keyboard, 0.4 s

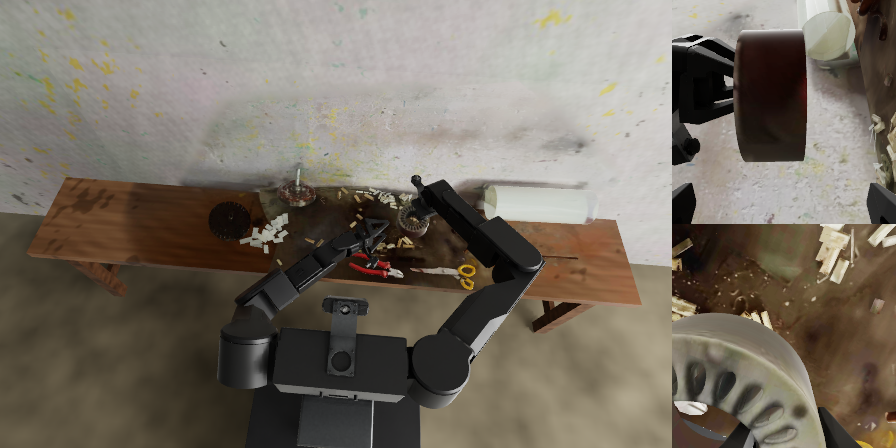R 304 1146 699, -4 99 13, 91 -1 41, 28. L 172 1165 651, 90 -1 43, 1 100 0, 85. Camera 1327, 1 87 50, 100 -1 0

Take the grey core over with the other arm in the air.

R> f1 s1 x28
